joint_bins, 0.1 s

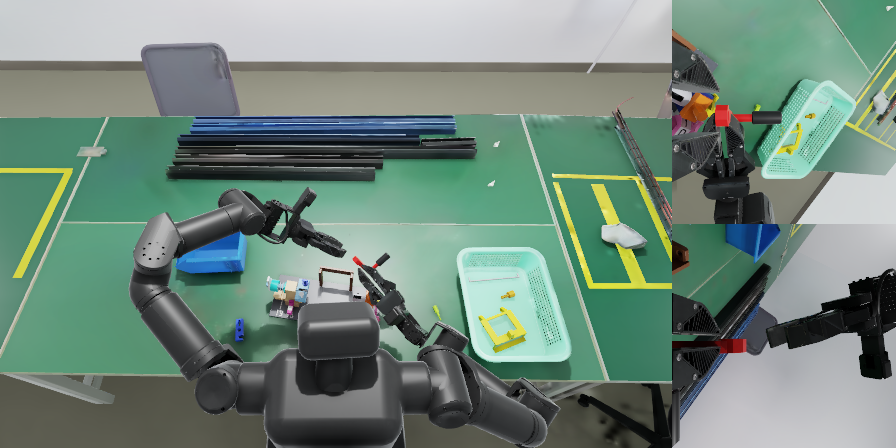R joints 18 -53 26 -125 -2 -12 -15, 398 -87 255, 79 61 7, 52 -72 46, 12. L joints 65 138 60 -99 109 32 -34, 432 -10 314, -11 -82 -56, -82 -25 52, 39. Camera -161 -12 1384, 54 1 -84, 1 -100 -1

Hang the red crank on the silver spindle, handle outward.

124 130 129 130 129 128 131 0 128 128 128 128 128 128 128 93
